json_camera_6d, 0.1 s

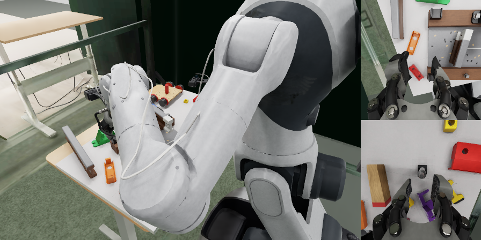R 112 -80 1198, -46 58 67, 41 -54 74, 38. L -216 33 762, -34 47 81, 75 -39 54, 39. Camera 698, 0 -80 -60
{"right": {"position": [0.112, -0.080, 1.198], "rotation": [-0.793, -0.609, -0.008, 0.405, -0.537, 0.740], "gripper": 0.038}, "left": {"position": [-0.216, 0.033, 0.762], "rotation": [-0.572, -0.789, 0.224, 0.748, -0.391, 0.536], "gripper": 0.039}}

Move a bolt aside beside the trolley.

{"right": {"position": [0.112, -0.079, 1.201], "rotation": [-0.790, -0.612, -0.025, 0.399, -0.545, 0.737], "gripper": 0.038}, "left": {"position": [-0.216, 0.033, 0.762], "rotation": [-0.572, -0.789, 0.224, 0.748, -0.391, 0.536], "gripper": 0.039}}
